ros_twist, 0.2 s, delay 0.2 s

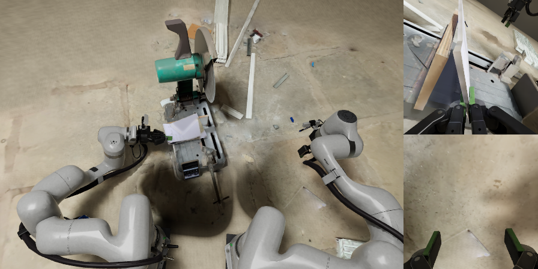R 444 -513 165, 0 0 -100, 32 -95 0, 91. L 491 193 127, 17 -96 -24, -82 -27 50, 7. Camera -87 -2 1233, 48 2 -87, 8 -100 2

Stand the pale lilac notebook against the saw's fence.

right_twist: {linear: {x: 0.000, y: 0.000, z: 0.000}, angular: {x: 0.00, y: 0.00, z: 0.00}}
right_gripper: {position: 0.091}
left_twist: {linear: {x: 0.001, y: 0.000, z: -0.003}, angular: {x: 0.00, y: 0.00, z: 0.00}}
left_gripper: {position: 0.000}
